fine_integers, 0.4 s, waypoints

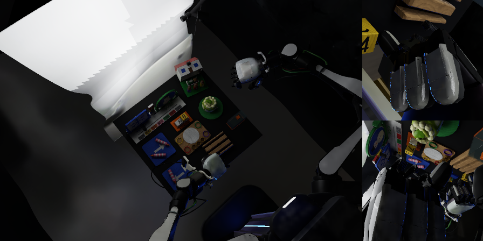R 407 -290 161, -43 44 -79, -71 -70 0, 25, tips 40 96 67, 43 46 72, 23 74 5, 38 72 -9, 49 71 -26. L 261 45 25, -31 2 -95, -6 -100 0, 36, tips 33 -104 75, 34 -41 77, 17 -76 7, 31 -76 -4, 42 -79 -24. Camera 215 248 1392, 21 -19 -96, -68 -74 0
40677,-28998,16110,-25412,10630,8779,2455,4048,9637,6691,4307,4601,7238,2307,7433,454,3807,7180,-950,4939,7053,-2602,26142,4548,2544,-30917,962,4993,3598,3333,-10354,7515,3419,-4093,7685,1717,-7638,741,3101,-7560,-374,4225,-7947,-2420

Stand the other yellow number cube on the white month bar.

40671,-28985,16110,-25424,10605,8782,2828,4049,9616,6688,4307,4671,7216,2307,7433,454,3807,7180,-950,4939,7053,-2602,26106,4542,1369,-30891,948,5164,3807,3343,-10290,7502,3423,-4155,7667,1714,-7638,738,3101,-7560,-374,4222,-7946,-2423
